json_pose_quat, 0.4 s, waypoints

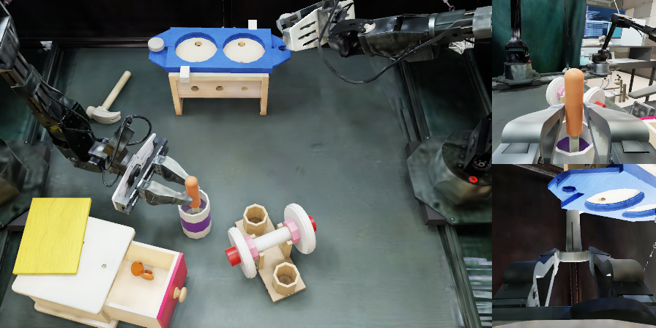R 256 -121 226, 74 53 -41, -57 82 5, 31. L -81 65 131, -40 -92 1, -92 40 1, 20. Camera -500 -11 857, 55 -3 -84, -2 -100 2
{"right": {"position": [0.256, -0.121, 0.226], "rotation": [0.511, -0.239, 0.806, 0.180], "gripper": 0.031}, "left": {"position": [-0.081, 0.065, 0.131], "rotation": [0.594, 0.389, -0.588, 0.387], "gripper": 0.020}}

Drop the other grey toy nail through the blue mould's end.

{"right": {"position": [0.263, -0.119, 0.213], "rotation": [0.533, -0.248, 0.789, 0.179], "gripper": 0.018}, "left": {"position": [-0.078, 0.066, 0.125], "rotation": [0.590, 0.387, -0.589, 0.394], "gripper": 0.006}}
